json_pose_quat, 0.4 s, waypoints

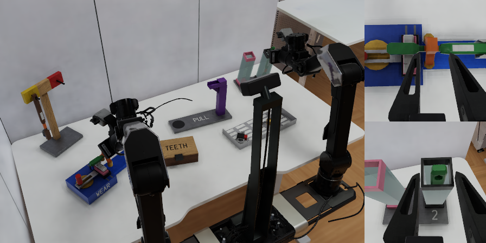R 465 -429 187, 94 -22 -28, -23 -97 -1, 38. L 327 325 133, 66 25 -71, 36 -93 0, 33. Camera -504 504 922, 68 -36 -65, -48 -88 -1
{"right": {"position": [0.465, -0.429, 0.187], "rotation": [0.065, 0.794, -0.094, 0.597], "gripper": 0.038}, "left": {"position": [0.327, 0.325, 0.133], "rotation": [0.069, -0.910, -0.168, -0.373], "gripper": 0.033}}

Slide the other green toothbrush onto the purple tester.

{"right": {"position": [0.478, -0.433, 0.182], "rotation": [0.066, 0.794, -0.093, 0.597], "gripper": 0.037}, "left": {"position": [0.326, 0.326, 0.136], "rotation": [0.070, -0.907, -0.170, -0.378], "gripper": 0.034}}
